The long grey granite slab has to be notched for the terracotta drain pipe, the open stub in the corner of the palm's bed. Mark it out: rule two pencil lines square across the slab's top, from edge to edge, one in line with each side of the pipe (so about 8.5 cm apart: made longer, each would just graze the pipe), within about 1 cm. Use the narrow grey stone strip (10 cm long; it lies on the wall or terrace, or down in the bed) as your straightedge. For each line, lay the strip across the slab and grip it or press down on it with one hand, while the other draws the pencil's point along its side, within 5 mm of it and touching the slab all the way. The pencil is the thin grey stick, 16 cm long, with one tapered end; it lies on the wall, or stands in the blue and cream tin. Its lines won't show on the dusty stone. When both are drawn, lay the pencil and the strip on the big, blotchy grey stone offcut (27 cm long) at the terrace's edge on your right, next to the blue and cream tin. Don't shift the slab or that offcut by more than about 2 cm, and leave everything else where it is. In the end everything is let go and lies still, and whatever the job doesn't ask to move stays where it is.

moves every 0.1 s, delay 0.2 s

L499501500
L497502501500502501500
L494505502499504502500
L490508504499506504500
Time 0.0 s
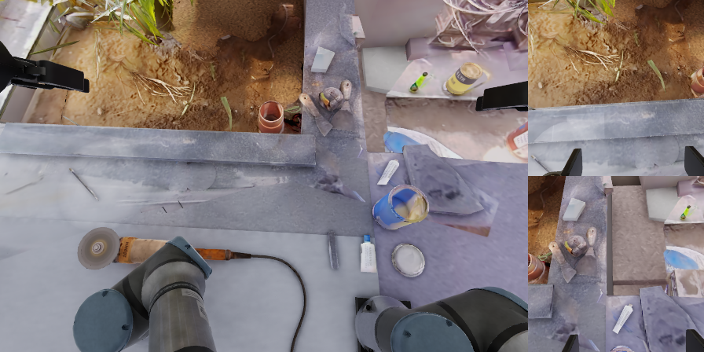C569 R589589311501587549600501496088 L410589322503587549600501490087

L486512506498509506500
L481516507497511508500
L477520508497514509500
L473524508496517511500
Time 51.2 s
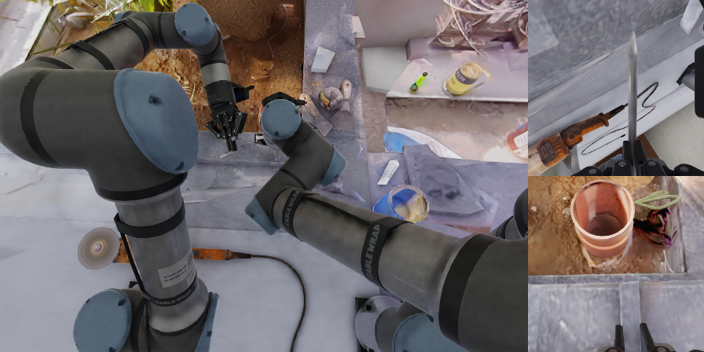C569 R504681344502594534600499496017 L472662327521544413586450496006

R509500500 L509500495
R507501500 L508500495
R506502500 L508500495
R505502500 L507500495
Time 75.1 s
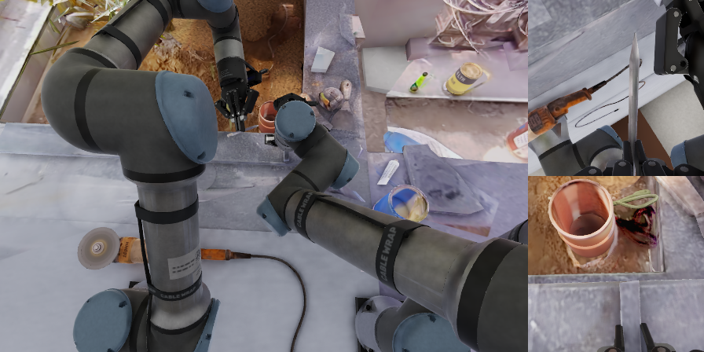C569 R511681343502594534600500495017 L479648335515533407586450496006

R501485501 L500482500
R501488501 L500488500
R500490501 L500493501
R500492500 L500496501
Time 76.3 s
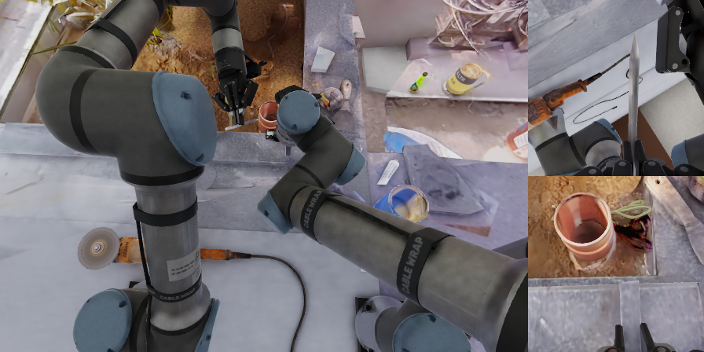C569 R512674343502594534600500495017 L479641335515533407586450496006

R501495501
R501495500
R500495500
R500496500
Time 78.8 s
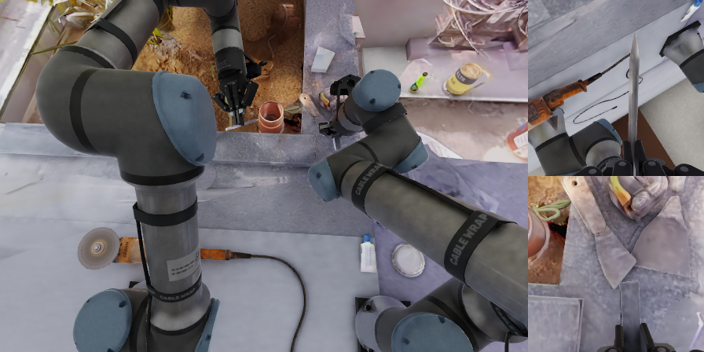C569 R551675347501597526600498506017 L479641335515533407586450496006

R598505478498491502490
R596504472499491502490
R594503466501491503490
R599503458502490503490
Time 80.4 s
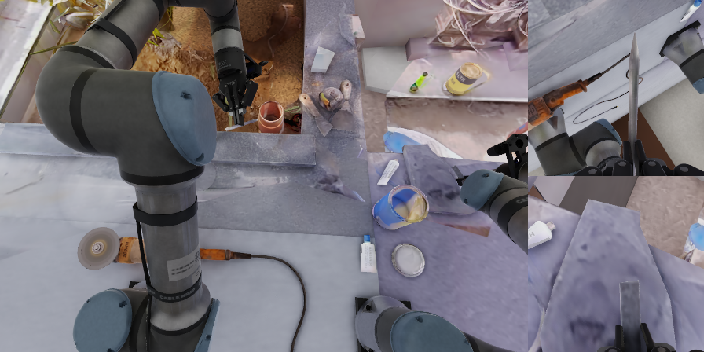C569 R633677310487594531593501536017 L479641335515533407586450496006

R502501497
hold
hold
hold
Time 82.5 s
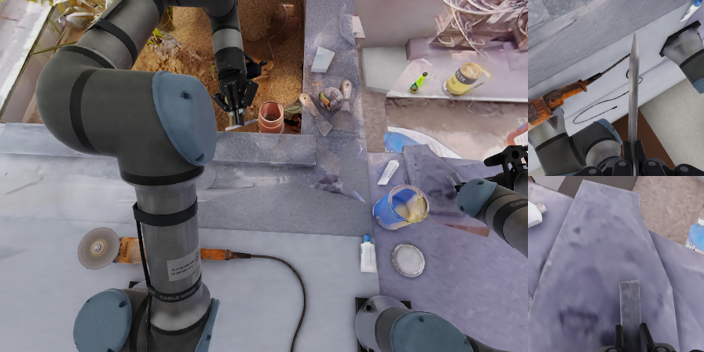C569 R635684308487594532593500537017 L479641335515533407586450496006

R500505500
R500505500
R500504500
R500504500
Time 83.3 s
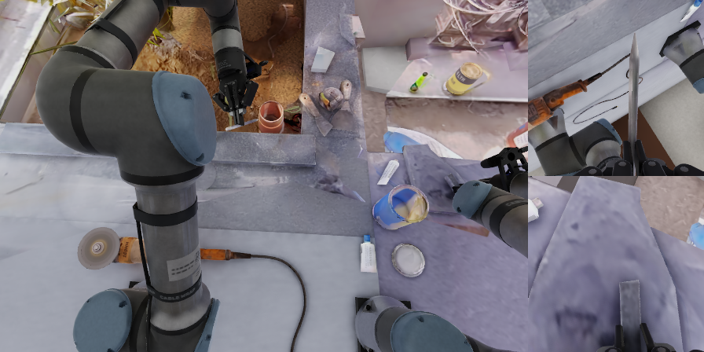C569 R635686308487594532593500537017 L479641335515533407586450496006

R499504500
R499504500
R499504500
R500503500
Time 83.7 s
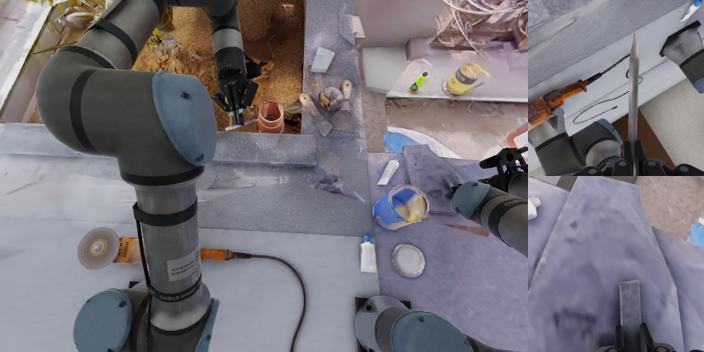C569 R635687308487594532593500537017 L479641335515533407586450496006

R500502501
hold
hold
hold
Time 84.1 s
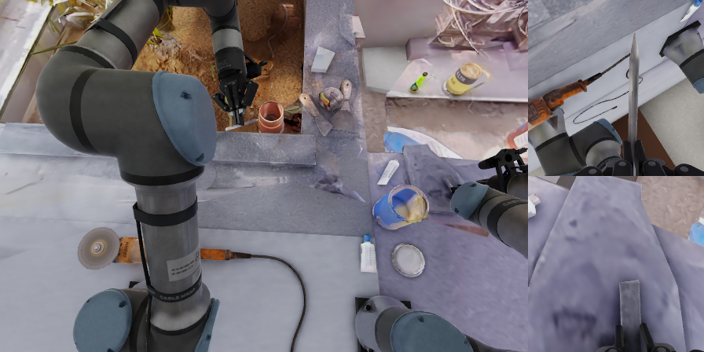C569 R635688308487594532593500537017 L479641335515533407586450496006

R500500500500500500514
R500500500500500500513
R500500500500500500513
R500500500500500500513
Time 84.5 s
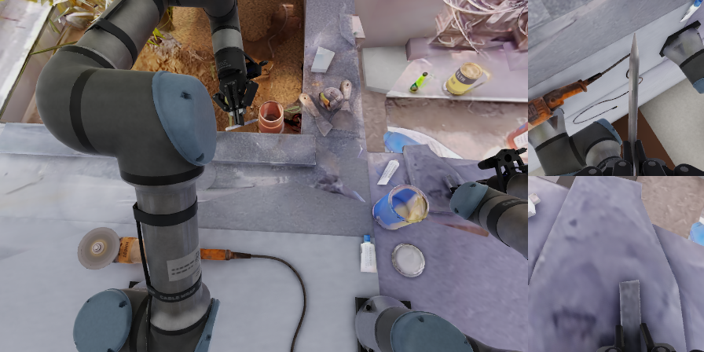C569 R635688308487594532593500537017 L479641335515533407586450496006

R500500500500500500513
hold
hold
hold
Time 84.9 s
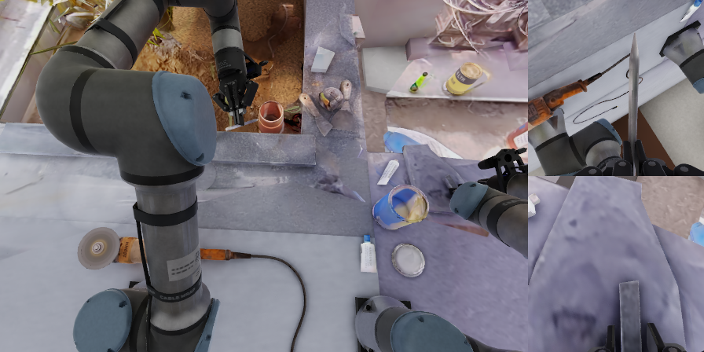C569 R635688308487594532593500537030 L479641335515533407586450496006

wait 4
R500494499
R501488498
R502482496
R502481496
R504479495
R504478495
R505477495
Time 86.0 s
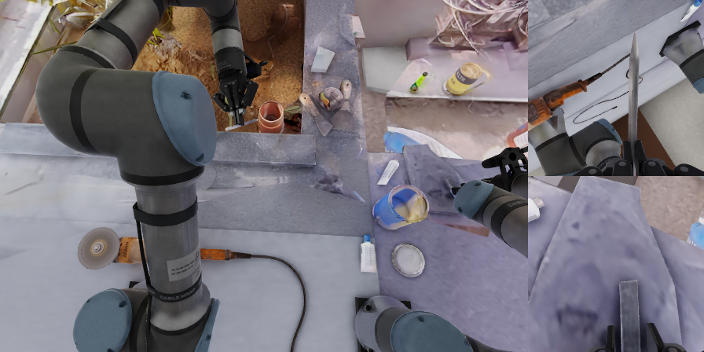C569 R635685307487594532593500537030 L479641335515533407586450496006

R505479495
R508481495
R511482495
R514482495
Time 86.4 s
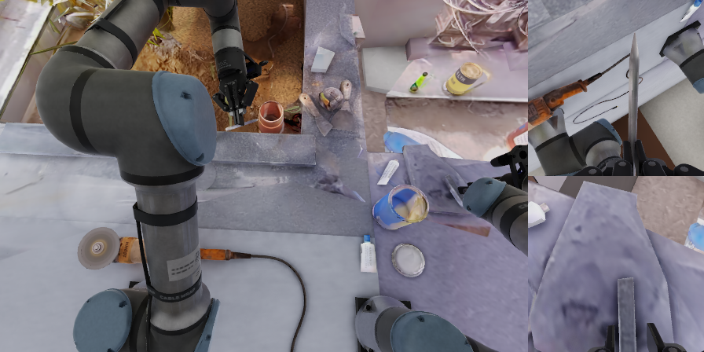C569 R636680306487594532593500537030 L479641335515533407586450496006

R514484496
R515487496
R515489497
R515491497
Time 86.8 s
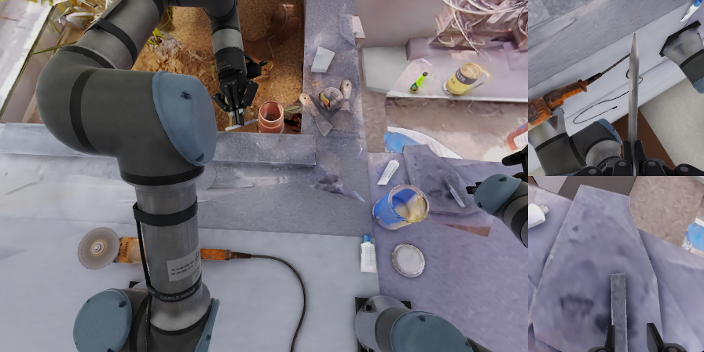C569 R639676305487594532593500537030 L479641335515533407586450496006

R514492498
R513494498
R512495498
R510496498
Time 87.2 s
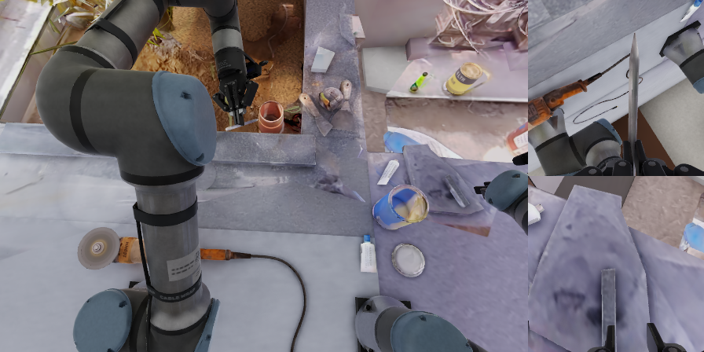C569 R643673304487594532593500537030 L479641335515533407586450496006

R509496499
R508497499
R508497499
R507497499
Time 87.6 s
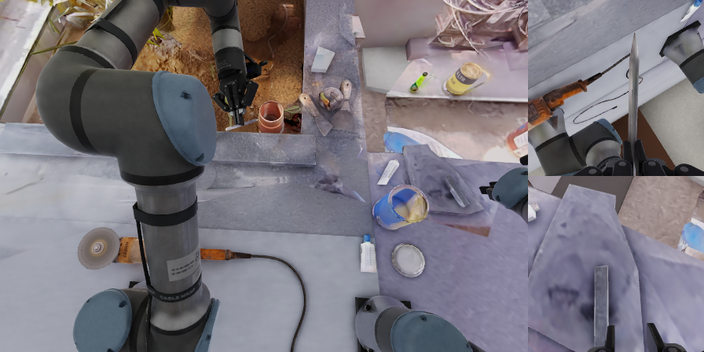C569 R645672304487594532593500537030 L479641335515533407586450496006

R507498499
R506498499
R506498499
R505498499
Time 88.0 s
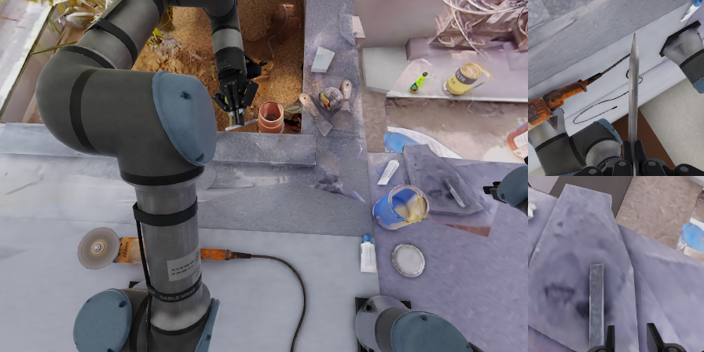C569 R647672304487594532593500537030 L479641335515533407586450496006

R505498499
R504498499
R504499499
R504499499
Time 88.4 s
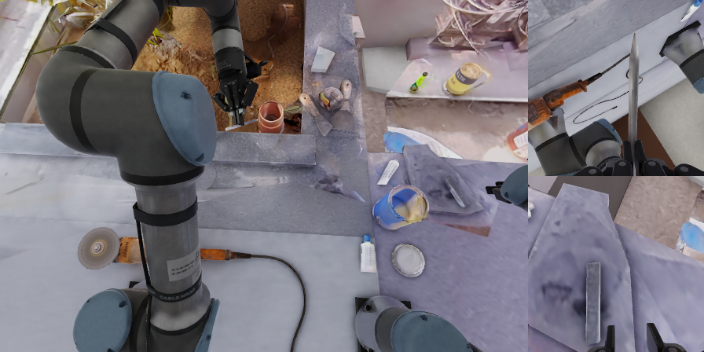C569 R648671304487594532593500537030 L479641335515533407586450496006

R504499499
R504499499
R504498499
R504498499
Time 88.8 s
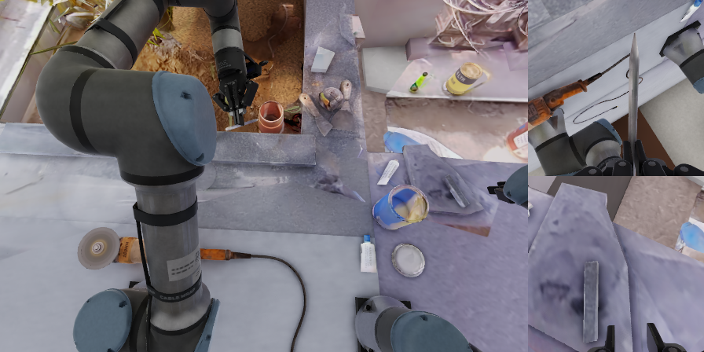C569 R649671303487594532593500537030 L479641335515533407586450496006

R504498499
R503499499
R503499499
R502500500
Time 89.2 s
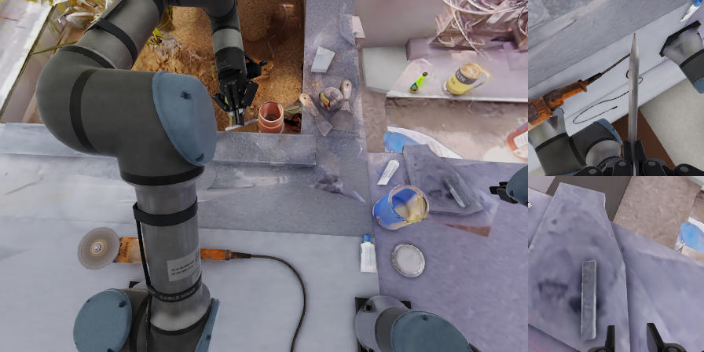C569 R650671303487594532593500537030 L479641335515533407586450496006

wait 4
L504502501501501502494
L515510505504501506494
L532522510508502511494
L552535517513502517494
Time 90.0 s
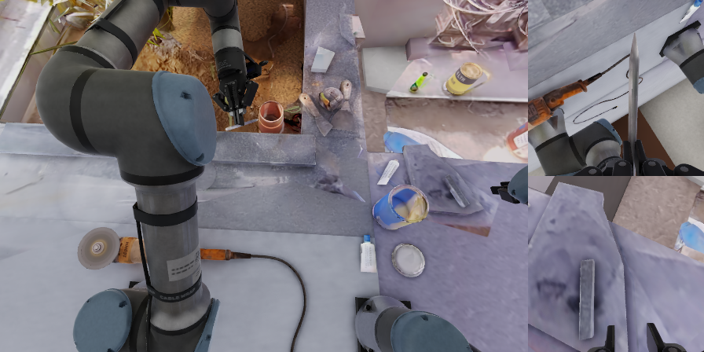C569 R651671303487594532593500537030 L479641335514533407587450496006

L573546522519502523494
L593553524523501526494
L609556524527499527494
L619555521529497525494
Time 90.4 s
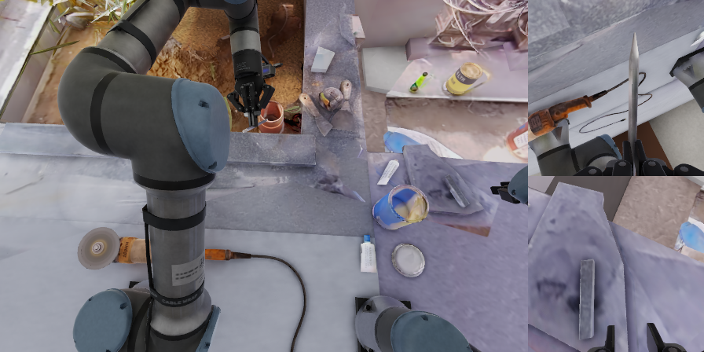C569 R651671303487594532593500537030 L490649338508544411592462489006

L595541515522497518494
L595537510522495515494
L591532506520495512494
L585528503519494510494
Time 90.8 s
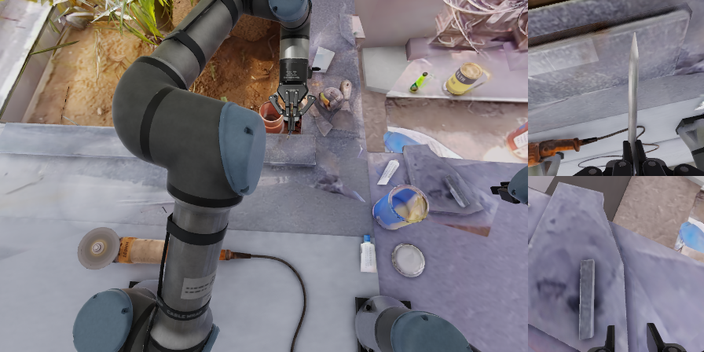C569 R651671303487594532593500537030 L515661343498563423598485485006

L571522501515495508494
L549514500510497505494
L530508499506498503494
L516505499503499502494
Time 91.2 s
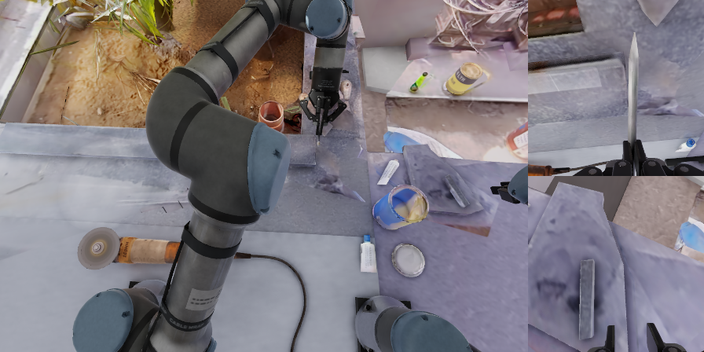C569 R651671303487594532593500537030 L535668344495574433599496487006

L508503500
L504502500
L502501500
hold
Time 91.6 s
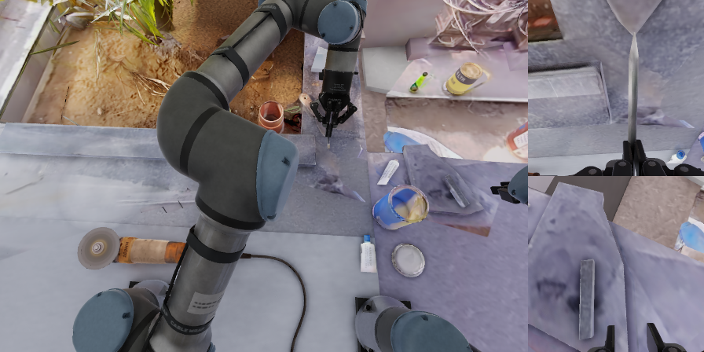C569 R651671303487594532593500537030 L540669343494577436599498488006

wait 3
L505501500501500500494
L521505499505498501494
L546511496509496502494
L575516492515493504494
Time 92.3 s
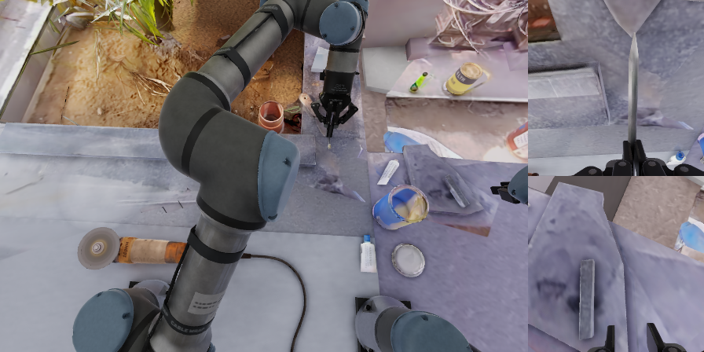C569 R651671303487594532593500537030 L541670343494577437599499489006

L604519485519491504494
L627520475523488503494
L604515477518490501494
L614513468519488499494
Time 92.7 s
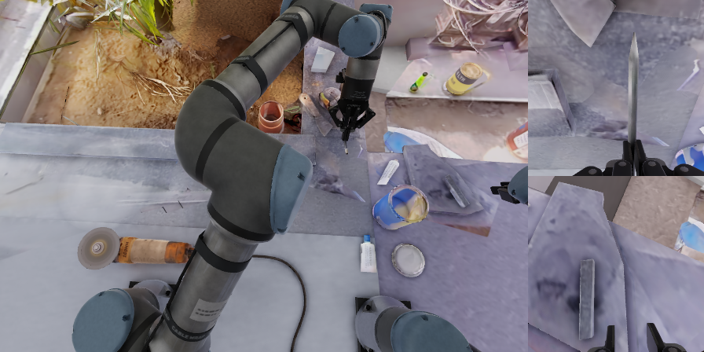C569 R651671303487594532593500537030 L557673341494583445600502493006

L620509459518487497494
L596506465514490497494
L602504457514489495494
L599502452513489494494
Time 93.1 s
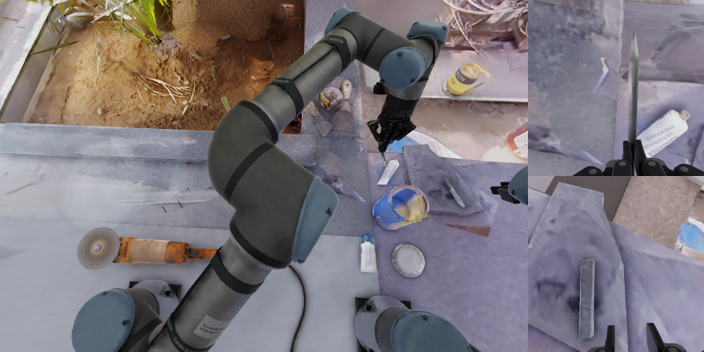C569 R651671303487594532593500537030 L584677334499591459600503503006

L593500451511489493494
L576499457509491494494
L552499469506494495494
L531499481503496497494
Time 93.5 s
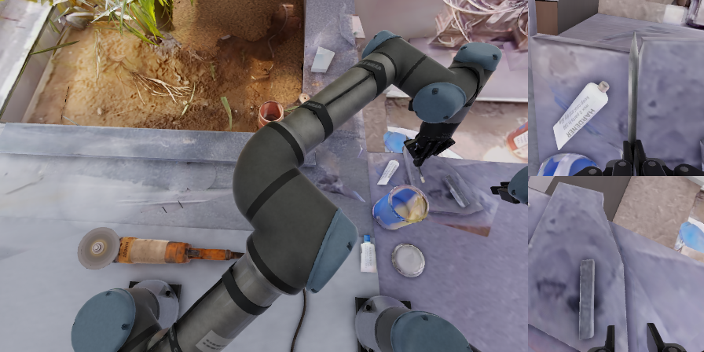C569 R651671303487594532593500537030 L608677323506595470599497512006

L516499490501498498494
L508500495
L504500498
L502500499
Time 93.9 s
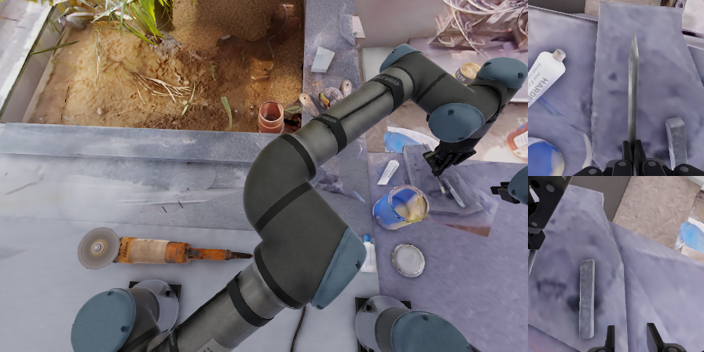C569 R651671303487594532593500537030 L617677317511596474598493516006

hold
hold
hold
hold
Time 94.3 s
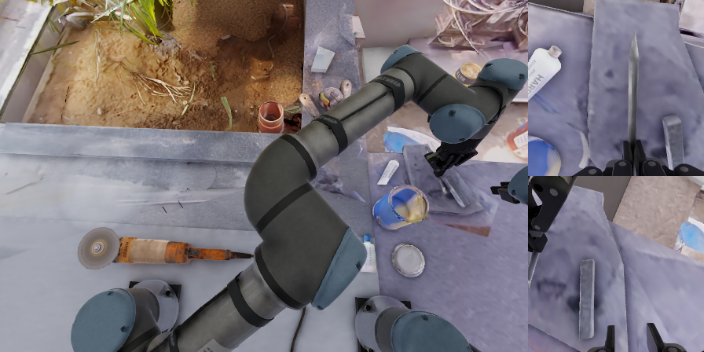C569 R651671303487594532593500537030 L618677316511596474598493517006

L499504500
L499508501
L499512501
L499515500
L499515500
L499515500
L499513500
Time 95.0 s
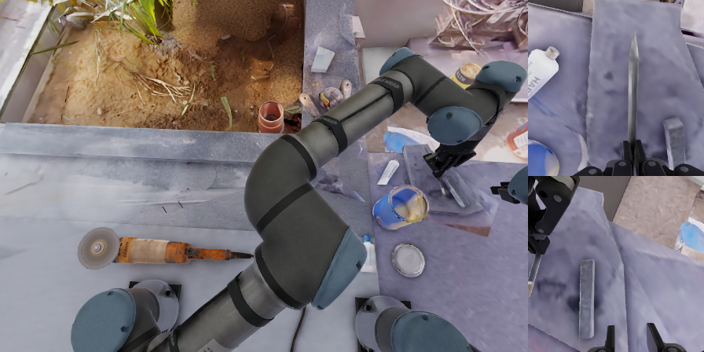C569 R651671303487594532593500537030 L618679316511596474598493517006

L499512500
L499511500
L499510501
L499509501
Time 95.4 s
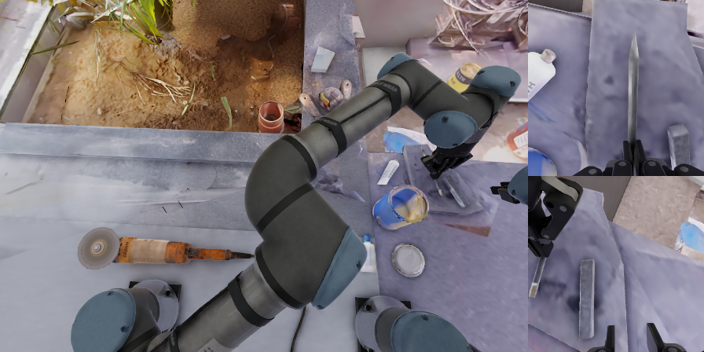C569 R651671303487594532593500537030 L618682316511596474598493517006

L499509501
L499508500
L498507500
L498507500
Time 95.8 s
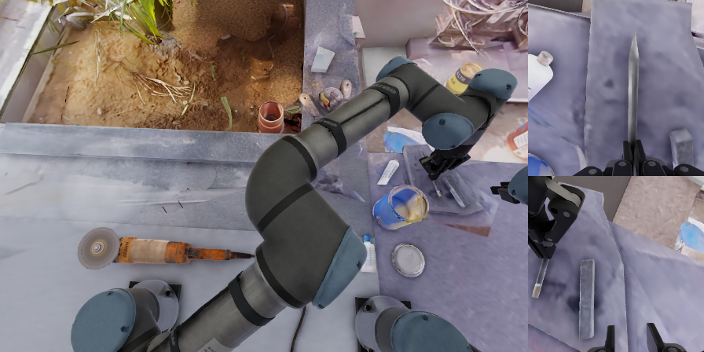C569 R651671303487594532593500537030 L618684316511596474598493517006

L498506500
L499505501
L499505501
L499505501
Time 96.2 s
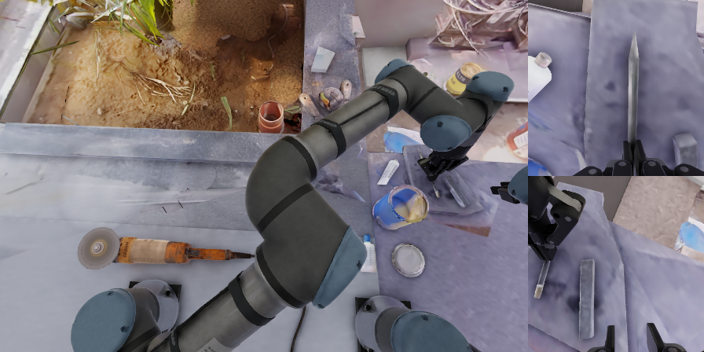C569 R651671303487594532593500537030 L618686316511596474598493517006

L499506501
L499506501
L499505501
L499505501
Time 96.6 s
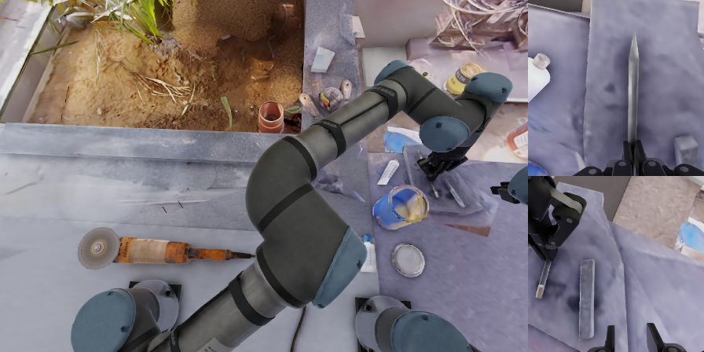C569 R651671303487594532593500537030 L618687316511596474598493517006

L498505501
L498505501
L498505500
L499503500
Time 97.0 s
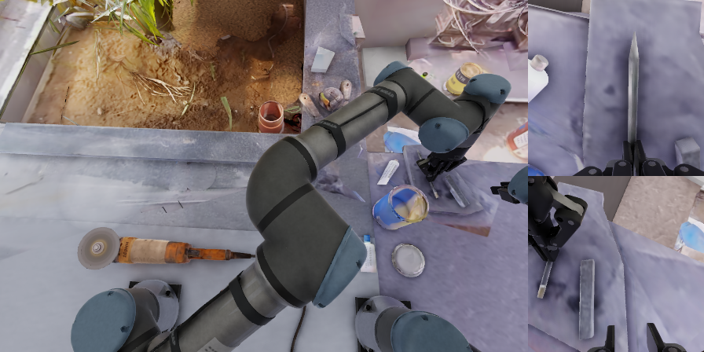C569 R651671303487594532593500537030 L618688316511596474598493517006

L499502500
hold
hold
hold
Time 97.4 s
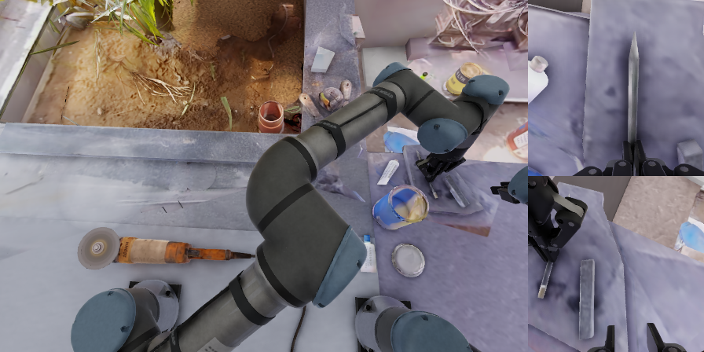C569 R651671303487594532593500537030 L618688316511596474598493517006

L499501501500500500520
L499501501500500500520
L499500501500500500520
L500500501501500500520
L500499500501500500516
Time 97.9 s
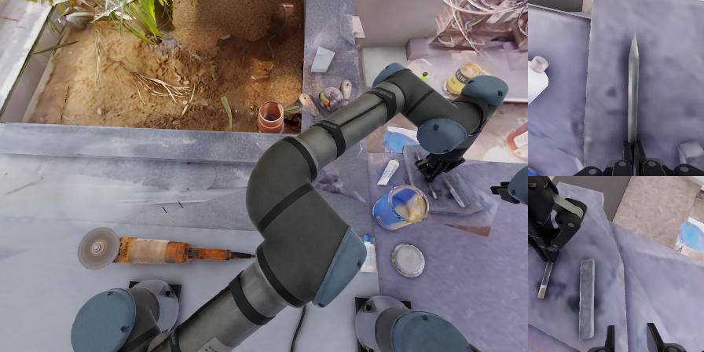C569 R651671303487594532593500537030 L618689316511596474598493517008

hold
hold
hold
hold
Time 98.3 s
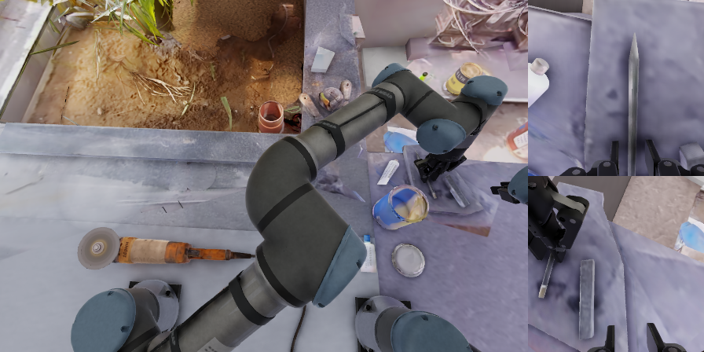C569 R651671303487594532593500537030 L618689316511596474598493517026

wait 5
L500494502
L499488503
L498483505
L498480506
L497478508
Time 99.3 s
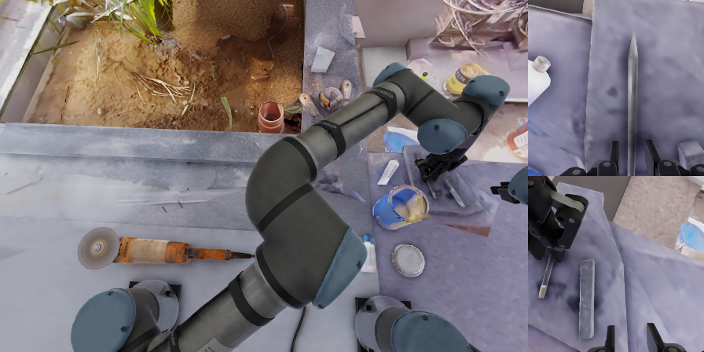C569 R651671303487594532593500537030 L618688316511596474598493517026

L497477508
L496476508
L496477508
L496477508
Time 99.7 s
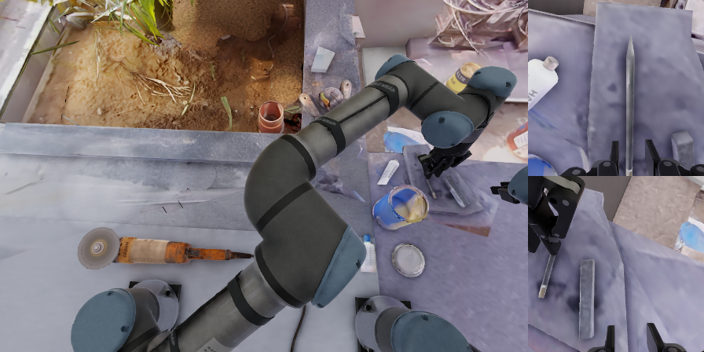C569 R651671303487594532593500537030 L617683317511596474598493517026

L497476508
L497476508
L497476508
L497483506
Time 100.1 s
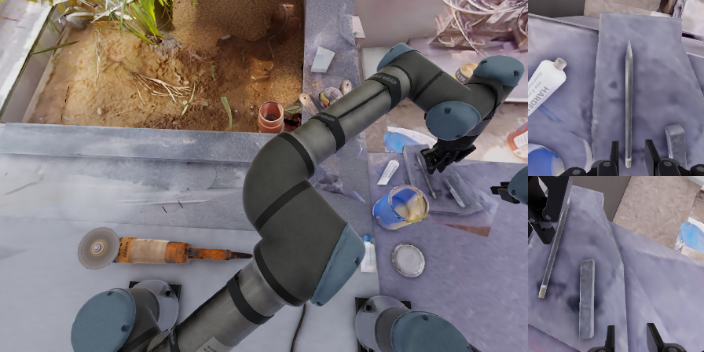C569 R651671303487594532593500537030 L616677319511596474598493517026

L498490505
L498496503
L499499503
L499501502
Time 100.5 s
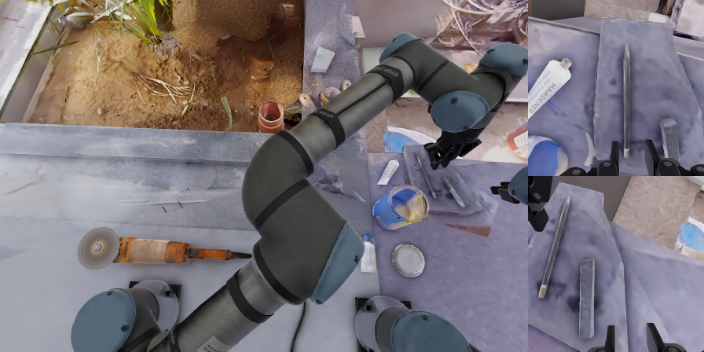C569 R651671303487594532593500537030 L616672320511596474598493517026

L499501502
L499502502
L499503501
L499502501
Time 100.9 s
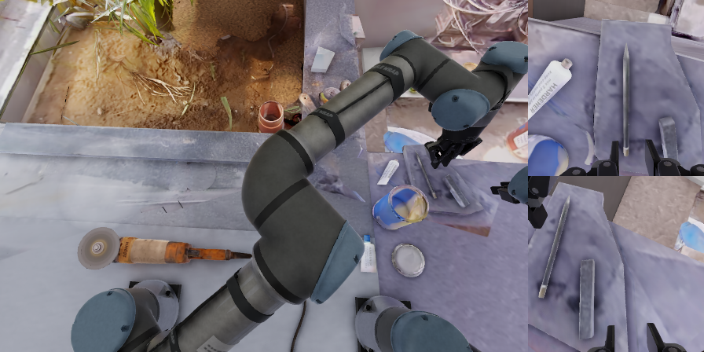C569 R651671303487594532593500537030 L616671320511596474598493517026

hold
hold
hold
hold
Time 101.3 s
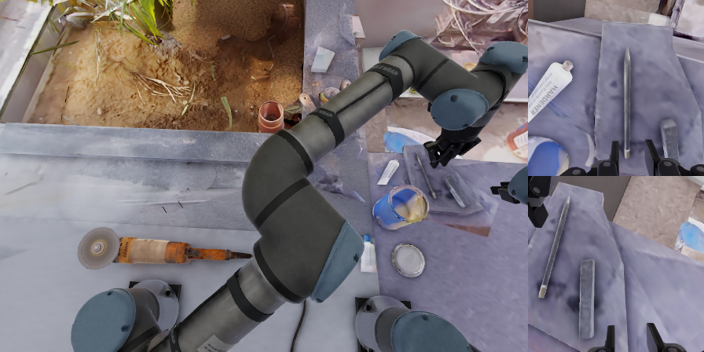C569 R651671303487594532593500537030 L616672321511596474598493517026

hold
hold
hold
hold
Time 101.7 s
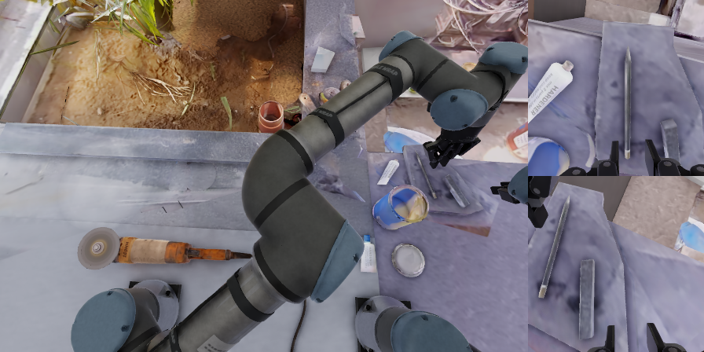C569 R651671303487594532593500537030 L616672321511596474598493517026

hold
hold
hold
hold
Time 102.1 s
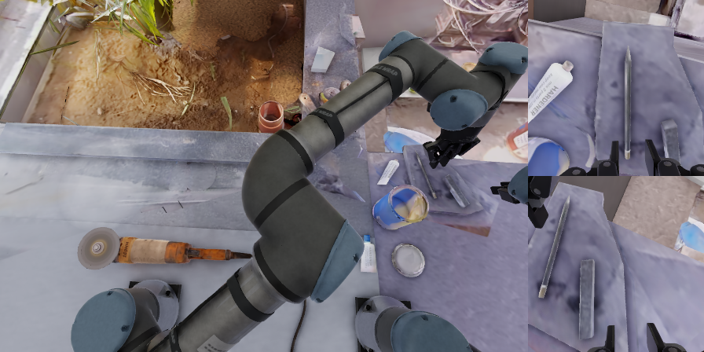C569 R651671303487594532593500537030 L616672321511596474598493517026

hold
hold
hold
hold
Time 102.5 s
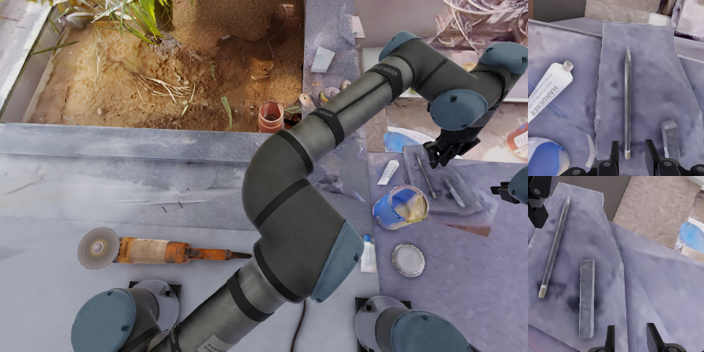C569 R651671303487594532593500537030 L616672321511596474598493517026

done
